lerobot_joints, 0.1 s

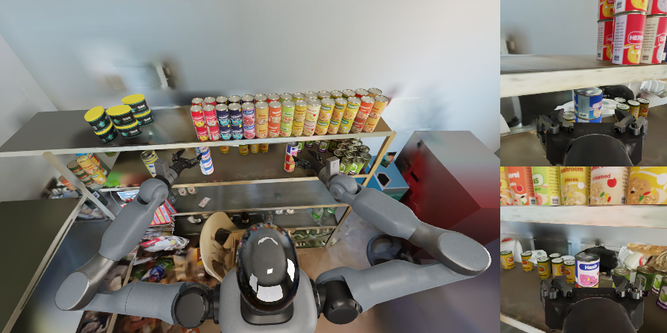R joints -82 -22 58 118 113 -7 16, 603 -224 185, 91 34 -26, 35 -94 0, 83. L joints 129 8 -117 -110 -101 26 -11, 622 291 218, 92 -33 -22, -34 -94 0, 93. Camera -127 27 923, 67 0 -74, -4 -100 -3
{"right_j1.pos": -82.5, "right_j2.pos": -22.2, "right_j3.pos": 58.1, "right_j4.pos": 117.9, "right_j5.pos": 113.1, "right_j6.pos": -7.0, "right_j7.pos": 16.4, "right_grip.pos": 81, "left_j1.pos": 129.1, "left_j2.pos": 7.8, "left_j3.pos": -116.9, "left_j4.pos": -110.1, "left_j5.pos": -100.9, "left_j6.pos": 26.4, "left_j7.pos": -10.5, "left_grip.pos": 90}

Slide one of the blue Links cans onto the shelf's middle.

{"right_j1.pos": -82.6, "right_j2.pos": -22.2, "right_j3.pos": 58.2, "right_j4.pos": 117.8, "right_j5.pos": 113.2, "right_j6.pos": -6.9, "right_j7.pos": 16.5, "right_grip.pos": 81, "left_j1.pos": 129.3, "left_j2.pos": 8.9, "left_j3.pos": -116.8, "left_j4.pos": -109.3, "left_j5.pos": -100.8, "left_j6.pos": 26.0, "left_j7.pos": -10.7, "left_grip.pos": 90}
